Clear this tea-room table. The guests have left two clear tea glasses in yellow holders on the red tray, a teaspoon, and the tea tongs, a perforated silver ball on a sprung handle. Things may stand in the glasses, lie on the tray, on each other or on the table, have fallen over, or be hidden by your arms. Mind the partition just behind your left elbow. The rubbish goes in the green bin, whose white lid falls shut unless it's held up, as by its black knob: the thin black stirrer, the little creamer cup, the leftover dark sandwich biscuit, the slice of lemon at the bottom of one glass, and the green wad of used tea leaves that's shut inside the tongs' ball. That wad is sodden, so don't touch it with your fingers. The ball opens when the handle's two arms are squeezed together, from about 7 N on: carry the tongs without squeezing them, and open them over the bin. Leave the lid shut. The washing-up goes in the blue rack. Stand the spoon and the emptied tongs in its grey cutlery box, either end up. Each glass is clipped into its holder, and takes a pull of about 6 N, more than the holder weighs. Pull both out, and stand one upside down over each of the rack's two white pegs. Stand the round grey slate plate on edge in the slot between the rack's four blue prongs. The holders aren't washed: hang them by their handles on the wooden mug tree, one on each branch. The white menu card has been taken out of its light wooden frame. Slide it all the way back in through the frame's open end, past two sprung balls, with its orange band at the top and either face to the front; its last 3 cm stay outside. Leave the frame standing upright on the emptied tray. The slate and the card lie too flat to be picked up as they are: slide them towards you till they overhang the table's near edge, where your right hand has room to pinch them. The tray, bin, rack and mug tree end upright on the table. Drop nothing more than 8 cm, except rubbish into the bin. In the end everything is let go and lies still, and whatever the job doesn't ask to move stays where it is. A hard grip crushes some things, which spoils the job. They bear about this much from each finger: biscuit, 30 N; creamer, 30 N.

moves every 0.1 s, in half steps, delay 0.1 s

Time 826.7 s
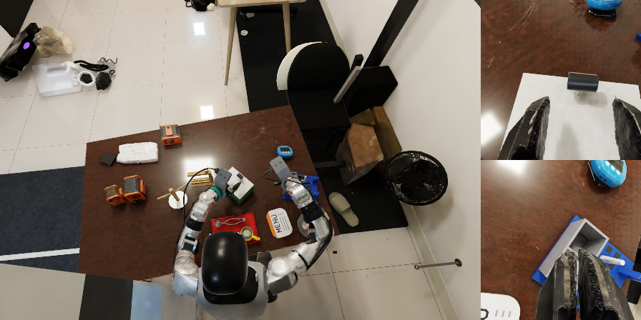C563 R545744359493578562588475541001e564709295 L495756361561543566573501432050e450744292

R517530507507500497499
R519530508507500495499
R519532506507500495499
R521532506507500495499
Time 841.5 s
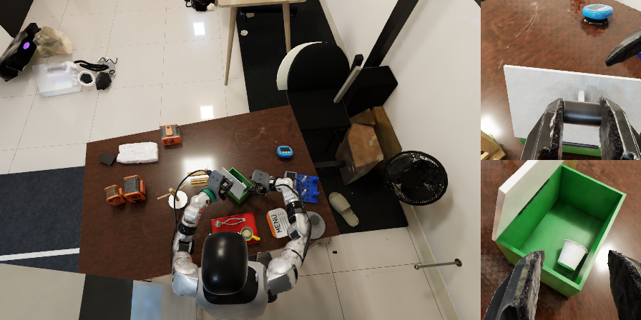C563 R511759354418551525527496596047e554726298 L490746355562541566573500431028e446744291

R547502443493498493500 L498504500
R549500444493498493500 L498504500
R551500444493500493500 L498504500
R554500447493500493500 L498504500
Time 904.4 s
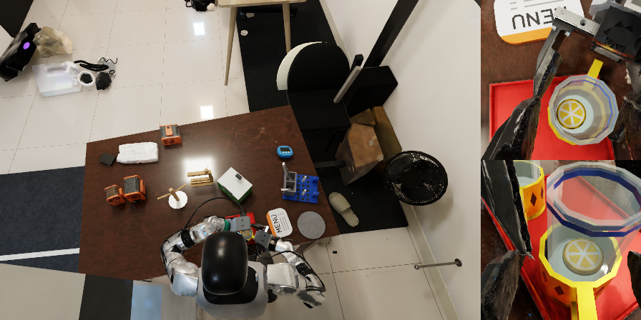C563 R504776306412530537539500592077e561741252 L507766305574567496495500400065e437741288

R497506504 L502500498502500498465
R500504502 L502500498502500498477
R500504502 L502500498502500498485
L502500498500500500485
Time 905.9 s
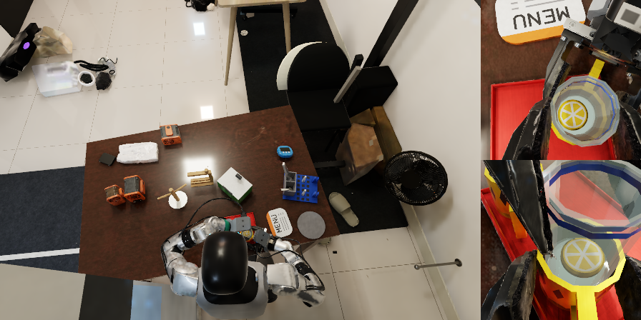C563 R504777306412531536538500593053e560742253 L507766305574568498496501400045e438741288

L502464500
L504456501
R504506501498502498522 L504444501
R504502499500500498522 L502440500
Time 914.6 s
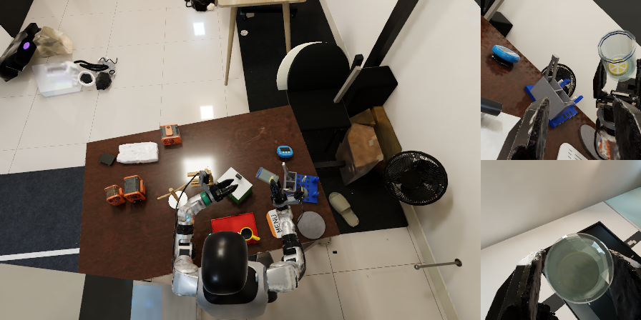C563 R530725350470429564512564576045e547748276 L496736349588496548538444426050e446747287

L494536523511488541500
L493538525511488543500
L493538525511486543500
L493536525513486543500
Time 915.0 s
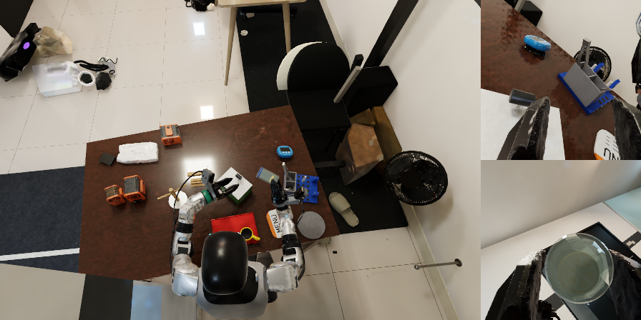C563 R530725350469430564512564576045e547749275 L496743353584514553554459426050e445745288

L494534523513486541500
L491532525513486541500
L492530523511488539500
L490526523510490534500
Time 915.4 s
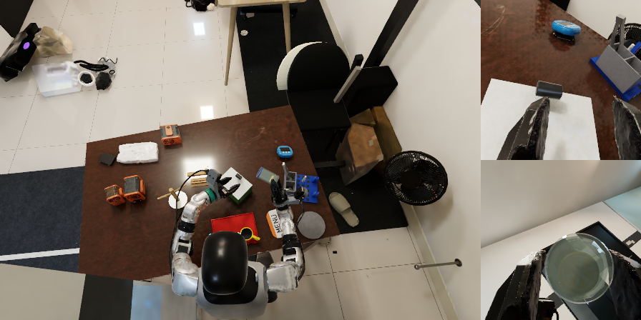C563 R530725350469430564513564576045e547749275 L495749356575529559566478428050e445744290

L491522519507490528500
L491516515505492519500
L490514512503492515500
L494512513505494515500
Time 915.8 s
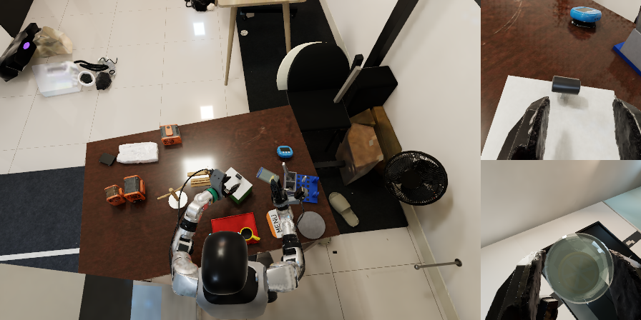C563 R530725350469430564513564576045e547749275 L495753357569537562570489429050e445743291

L491512515505492517500
L493512515507492519500
L494510513505494517500
L494506509504496511500
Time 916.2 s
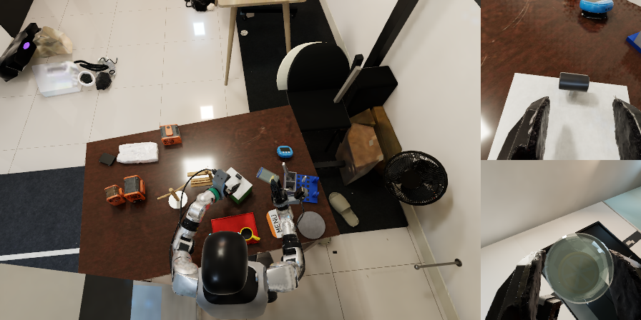C563 R530725350469430564513564576045e547749275 L495755359564542565572498431050e446743292

L493502507501496504500
L493498507
L493498507
L493496507
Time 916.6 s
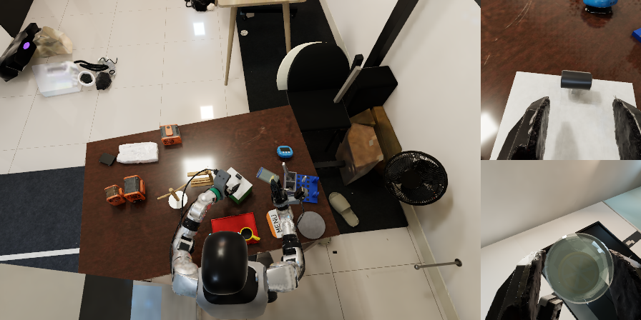C563 R530725350469430564513564576045e547749275 L495756359563543565572499431050e446743292

L493496507
L495494505
L495496505
L498498502
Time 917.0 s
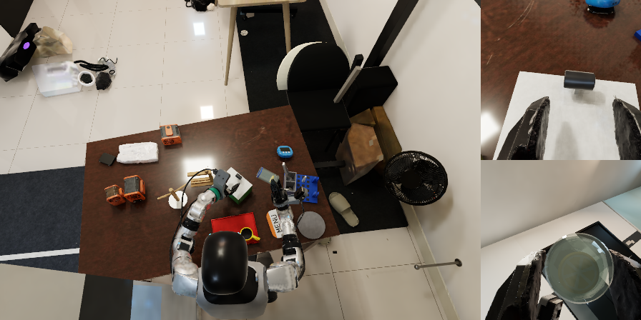C563 R530725350469430564513564576045e547749275 L494756360562543566573499432050e446743292

hold
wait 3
L512506512
L522514526
L528522534
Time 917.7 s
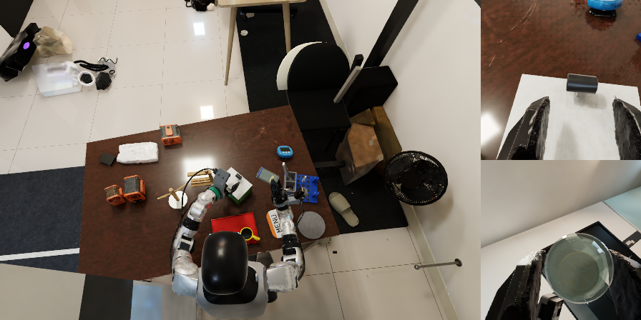C563 R530725350469430564513564576045e547749275 L495756362561542567574499432050e448742293

L527528531
L520524522
L514518515
L509510506
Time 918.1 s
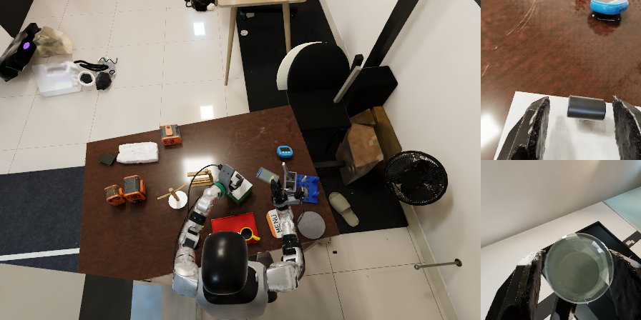C563 R530725350469430564513564576045e547749275 L499759367561543567574499433050e452740296

L508506499
L507502497502502500470
L507500497502502500470
L505502497500502500481
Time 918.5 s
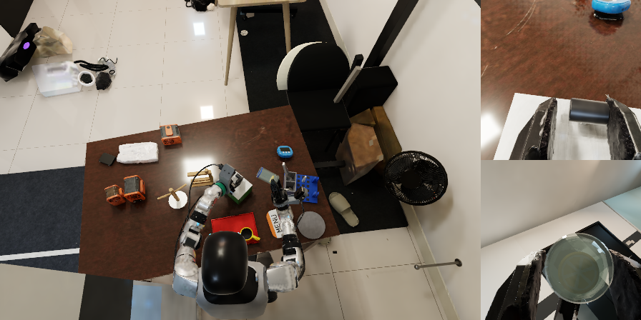C563 R530725350469430564513564576045e547749275 L500759367562542566573499432028e452740296

L500502500500500502492
L500502500500500502493
L500502500500500502493
L495486493
L488470488
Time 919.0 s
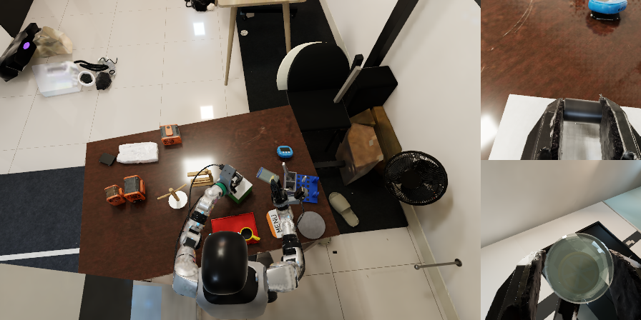C563 R530725350469430564513564576045e547749275 L500759367561543566573500432028e452740296

L481458480
L476458475
L472462473
L469468468
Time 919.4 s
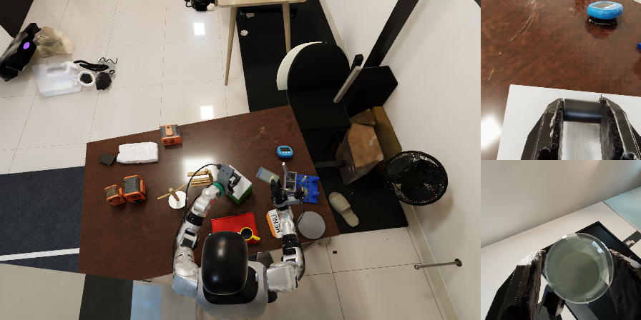C563 R530725350469430564513564576045e547749275 L497753364561543567573502432028e449740296

L466474465
L464480463
L462488463
L460494460
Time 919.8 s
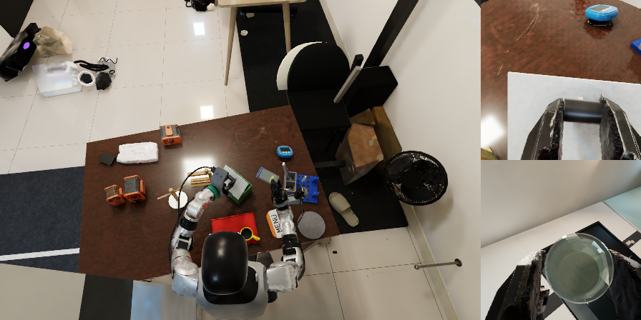C563 R530725350469430564513564576045e547749275 L491747357561542567573502432028e444741293

R503528507487504492490 L470500472
R508554512476508486490 L484504487
R489574514468506486490 L492506497
R467578512467502492490 L494506497
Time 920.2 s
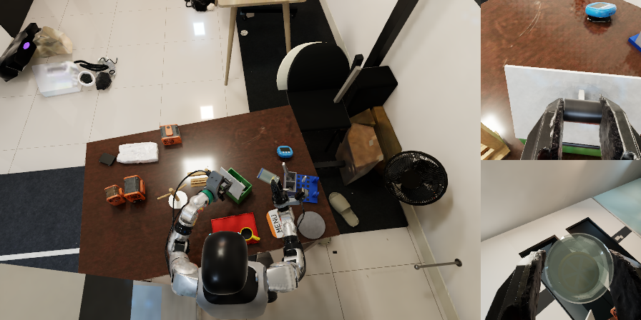C563 R531730351468437570517569570045e547749274 L488746354561542567573502432028e441742290

R452578510468498496490 L494506497
R464554506478498496490 L494506497
R462554505477496494490 L494506499
R458562507473496491490 L496506499
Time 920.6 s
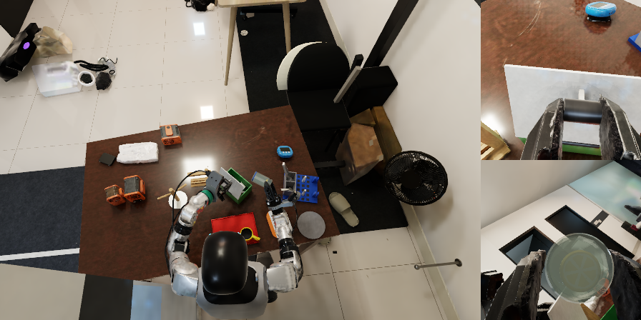C563 R525741353466451580520580557045e545750272 L488746354562542567573501432028e441742290

R456560506473494493490 L496506499
R464542508477490484490 L496506499
R468526508478486474490 L498506500
R470510511480480466490 L498506500
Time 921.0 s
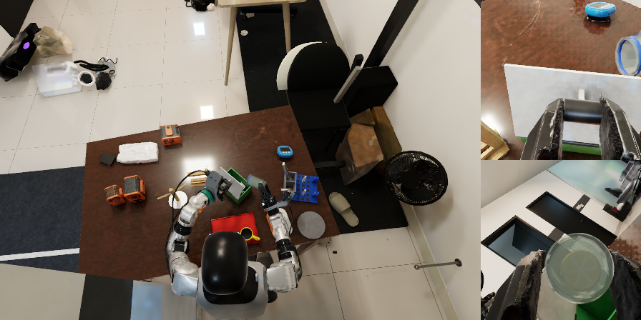C563 R519750354459468585526586545045e546750273 L488746354562542567573500432028e441742290

R470496511484478465490 L498506500
R474494511484476463490 L498504500
R474494511482476462490 L498504500
R475496512482476462490 L498504500
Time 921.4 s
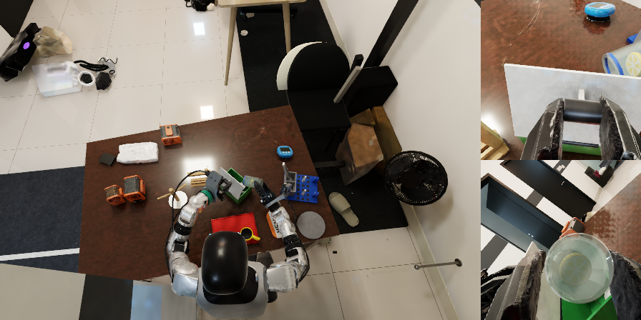C563 R516749356443488581540582540045e552746276 L488746354562542567573500432028e441742290

R476496510482478464490e522472535 L498504500
R480496511482480466490e518470538 L498504500
R484494511482480466490
R491492515484480463490
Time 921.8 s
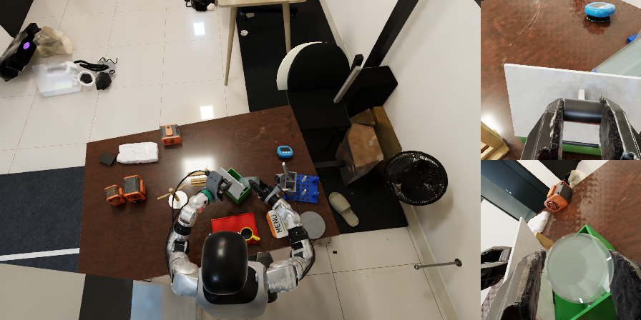C563 R512749358432511573553575539045e556740283 L488746354562542567573500432028e441742290

R486494512482480464490
R488502510481482468490
R490500510481484470490
R496500509484488477490 L498504500
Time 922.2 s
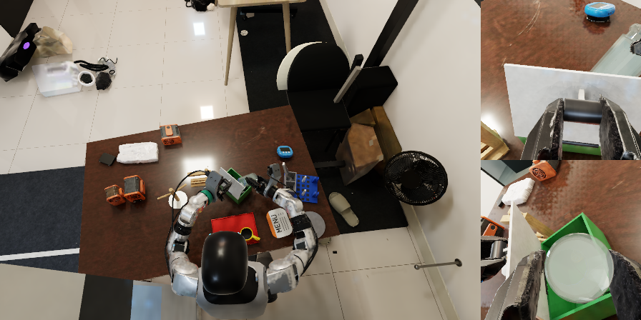C563 R509748360428529563563567540045e557733290 L488746354562542567573500432028e441742290

R496500509486490477490
R496498509486490477490 L498504500
R496496511487490479490 L498504500
R504498509492496486490 L498504500
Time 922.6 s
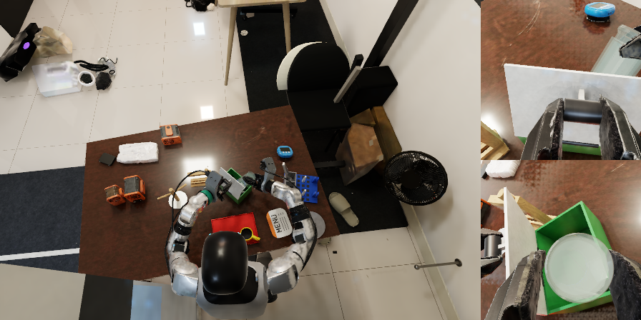C563 R506747361429546553569559541045e555727297 L488746354562542567573500432028e441742290

R509500506495500495490
R505494505 L498504500
R504490509 L498504500
R504486509
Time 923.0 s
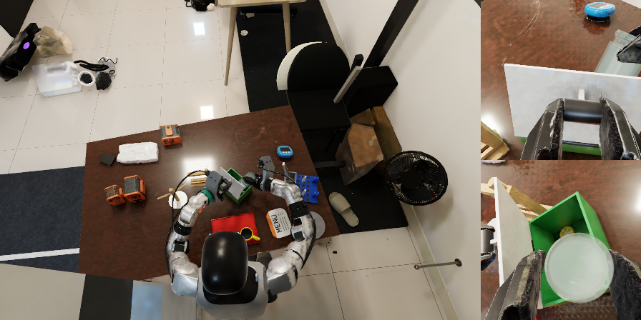C563 R507749361430551550571558540045e554724299 L488746354562542567573500432028e441742290

R504486509 L498504500
R503488509 L498504500
R501490506 L498504500
R501492504 L498504500
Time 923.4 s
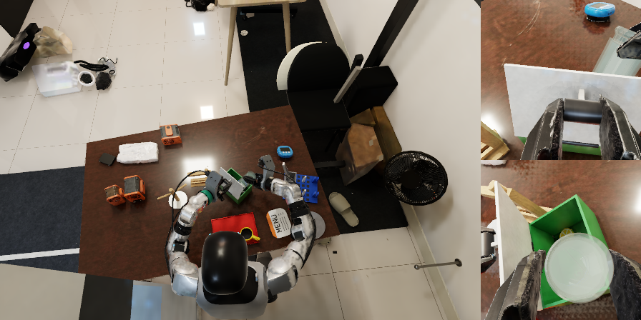C563 R507748362430550551571558540045e554724299 L488746354562542567573500432028e441742290

R500496502
L498504500
L498504500
L498504500
R529488499501508492490 L498504500
R557478498499514486490 L498504500
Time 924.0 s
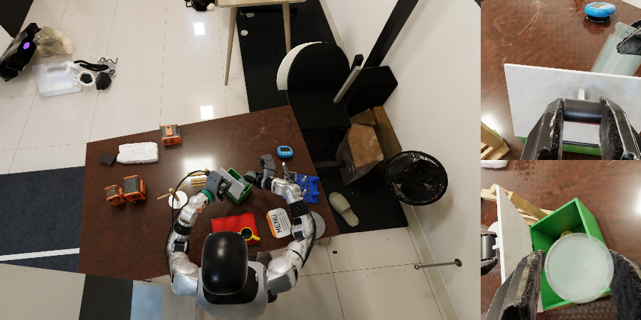C563 R509747362432550553572557539045e555723299 L488746354562542567573500432028e441742290

R574470495497516481490
R548482492496510487490 L498504500
R550480493499510486490 L498504500
R558474494499514484490 L498504500
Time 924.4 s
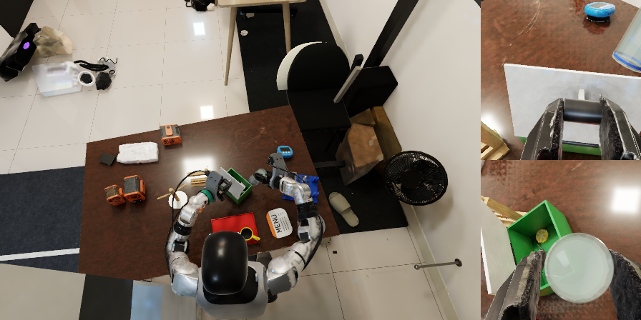C563 R520743362442556558580550532045e560720297 L488746354562542567573500432028e441742290

R576470494498518477490
R550478493497512485490 L498504500
R554484496497512485490
R563490499497514483490 L498504500
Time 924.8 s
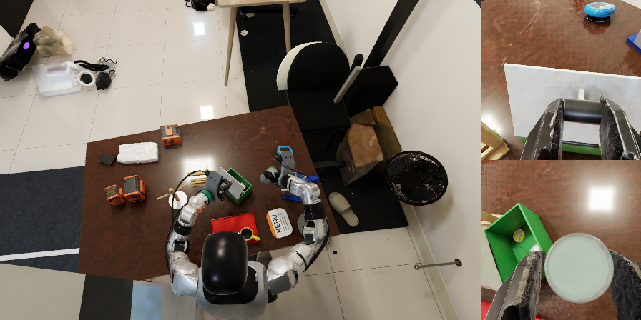C563 R530738362454562563588541524045e563715295 L488746354562542567573500432028e441742290

R585488503496520477490
R588498506496522475490 L498504500
R594510509495522473490
R594520511495522473490 L498504500
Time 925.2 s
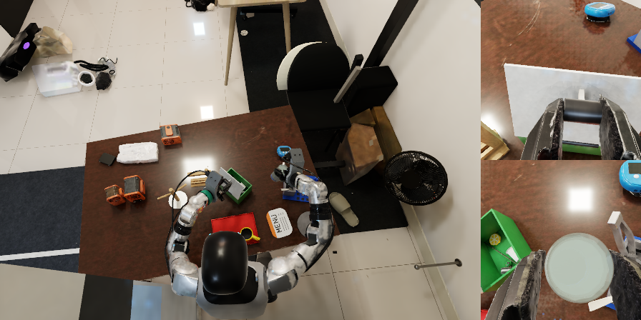C563 R544735363469567567594530514045e564711295 L488746354562542567573500432028e441742290

R593528515495522473490
R592536517495524473490 L498504500
R594538519495524471490 L498504500
R569528512496518479490
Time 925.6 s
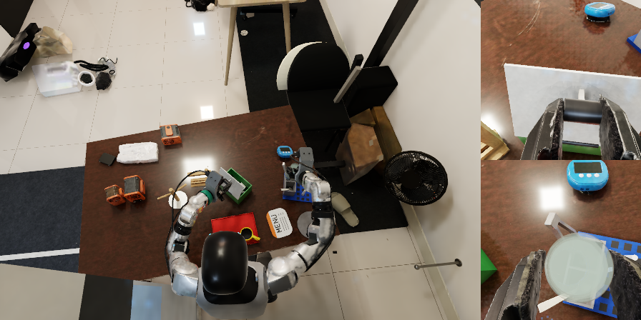C563 R556738366484571569598519503045e564709295 L488746354562542567573500432028e441742290

R567530512496516479490 L506504509
R573534513496518477490 L515504517
R588540518497522471490 L522504522
R569532511496516477490 L517504517
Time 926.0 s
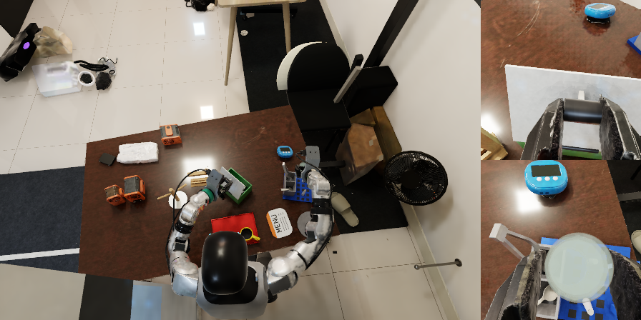C563 R566742369498572570599509494045e563709297 L489747356562542566573499432028e442741292

R544522502497510485490 L522506522
R523512496496504491490 L530508528
R511508496497502493490 L534516535
R511510494495502493490 L535520533
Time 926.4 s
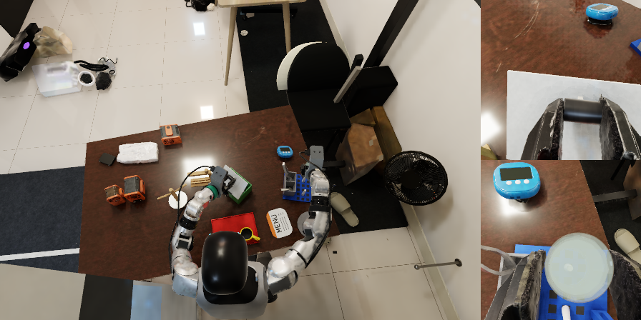C563 R572744371505572570599504489045e561709299 L493748360561543566574499432028e446740294

R509508496497500495490 L531526530
R509508496497500495490 L530530528
R509508496497500495490 L525526521
R507504497 L520524516
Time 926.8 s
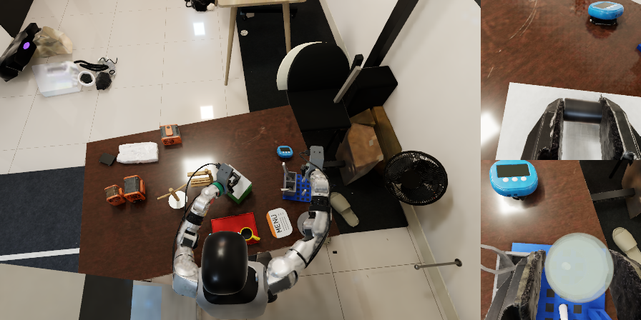C563 R572745370506572569599502489045e561709299 L498754365561543566574499433028e450740296

R502504498 L515516509
L513510508506504499490
L513500506506504499490
L513498504506504499490
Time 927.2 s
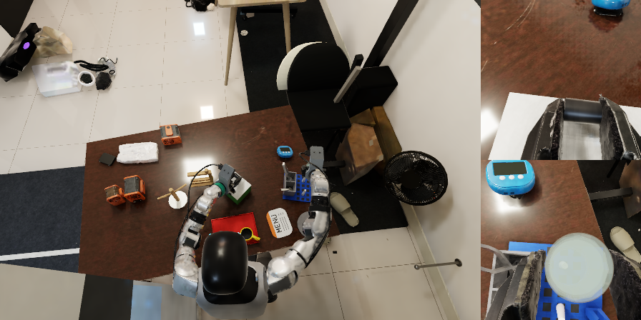C563 R573745370507573568599501489045e561709299 L498759367561544566574499433028e452740296

L512496502506504499523
L510496500504504501523
L514488499506504499516
L518474503509504497500
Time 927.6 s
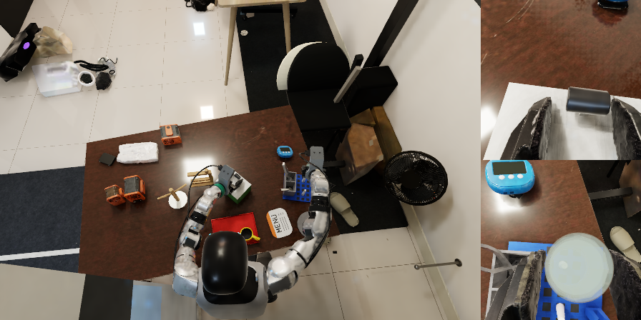C563 R573745370507573568599501489045e561709299 L498763366560546566575498434049e452740296

L518472503511506498500
L518472501511506498500
L516474501509506497500
L493468482507504497500
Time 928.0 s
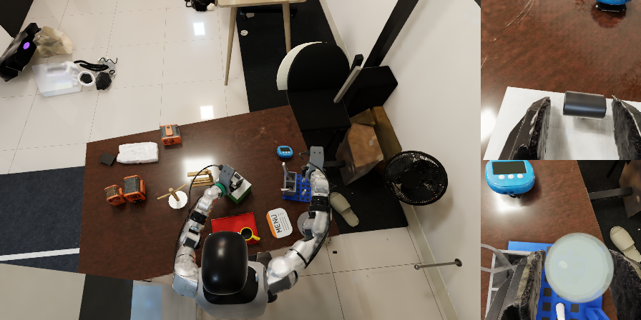C563 R573746370507573568599501489045e561709299 L499761367560544566574500433049e451741295

L468466462
L470474466
L490484452497510504500
L504496436494522509500
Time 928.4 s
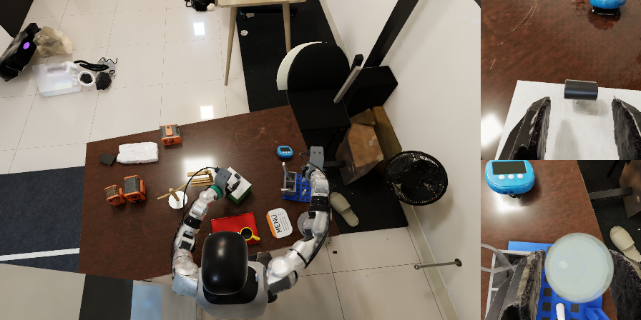C563 R573746370507573568599501489045e561709299 L495756361562543566572502431049e446742293

L505504428494524511500
L512506421494528513500
L513508415494530513500
L508508422494528513500
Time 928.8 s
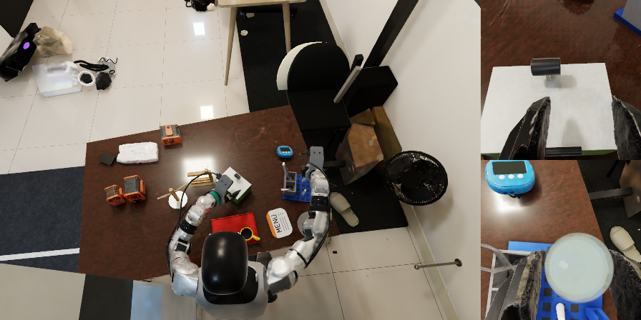C563 R573746370507573568599501489045e561709299 L495756350566549557562506422049e442742290

L508508420492530513500
L507510416491530515500
L505510426491526515500
L508512424493528517500
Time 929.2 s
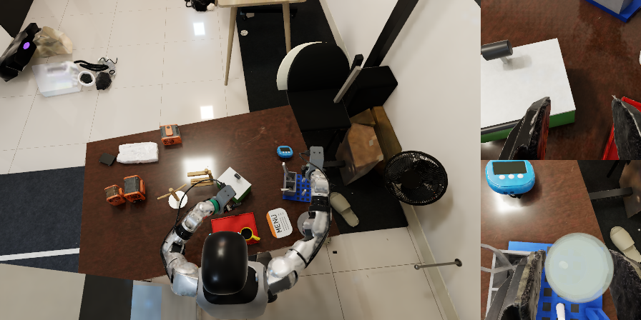C563 R573746370507573568599501489045e561709299 L497757336571557542545509411049e437740289

L506516420492532521500
L507518418491536525529
L508518422491538527529
L506522432491536529517
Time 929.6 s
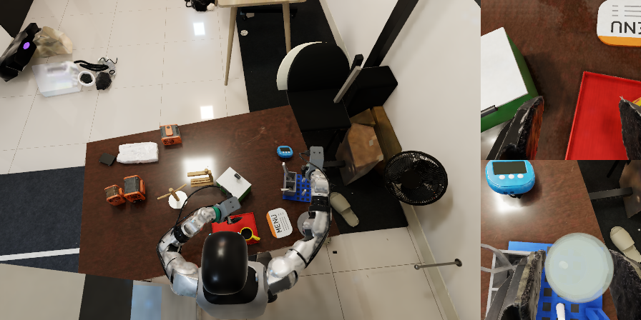C563 R573746370507573568599501489045e561709299 L499758323570567526524512404075e435737291

L504526442490534531500
L505528452490532533500
L503530460490530533500
L502532466492530533500
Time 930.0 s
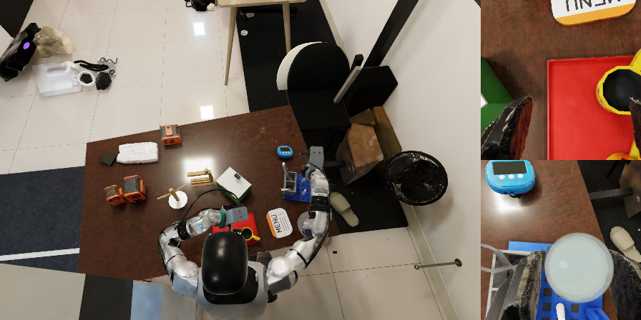C563 R573746370507573568599501489045e561709299 L500760314561579509499512401077e437731297

L501534472492528535500
L500530478494526533500
L499528484495520530500
L498524487496516524500
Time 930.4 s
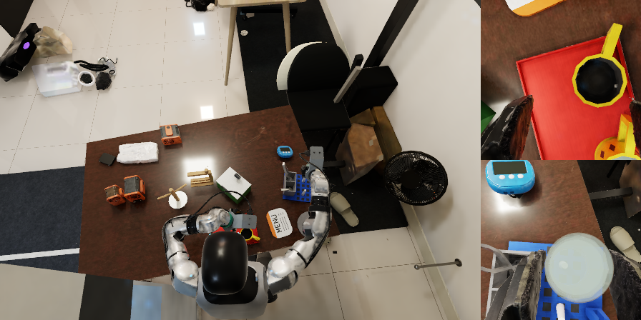C563 R573746370507573568599501489045e561709299 L501764309545589497478508403077e442725303

L497516495498508514500
L498512498498506512500
L503510496498508514500
L505510497499512516500e528472515
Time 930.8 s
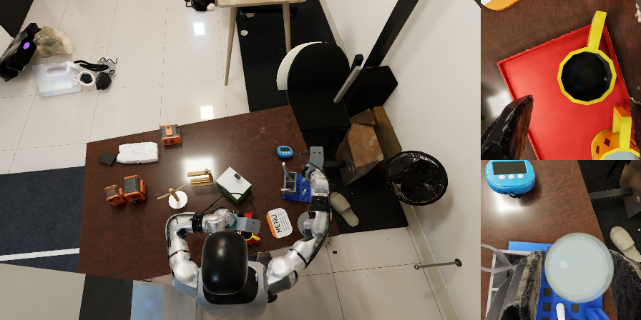C563 R573746370507573568599501489045e561709299 L501766307536593493469504405077e446722305

L501512496499512516500e526474513
L499510496496506509500
L501506496495500503500
hold
